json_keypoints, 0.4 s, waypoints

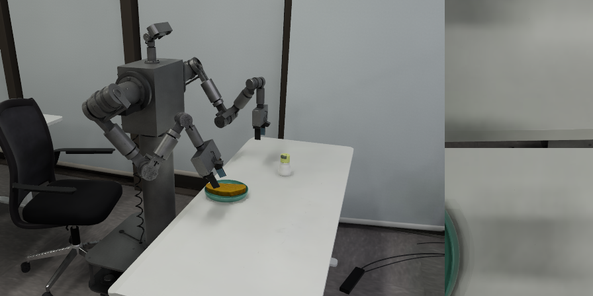R 386 -187 159, 42 16 -89, 4 -99 -16, 74. L 395 405 168, 3 -3 -100, 1 -100 3, 82. Camera 951 -1673 877, -33 88 -34, 94 35 0
{"right": {"points": [335.3, -206.1, 266.6, 384.0, -140.6, 166.9, 387.5, -233.0, 151.9]}, "left": {"points": [391.7, 408.0, 288.2, 395.4, 353.7, 169.7, 394.7, 455.7, 166.9]}}

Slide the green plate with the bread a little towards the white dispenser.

{"right": {"points": [336.1, -95.1, 285.6, 349.2, -20.5, 181.6, 334.2, -108.9, 157.7]}, "left": {"points": [391.8, 408.1, 288.3, 395.6, 353.8, 169.9, 394.9, 455.7, 167.0]}}
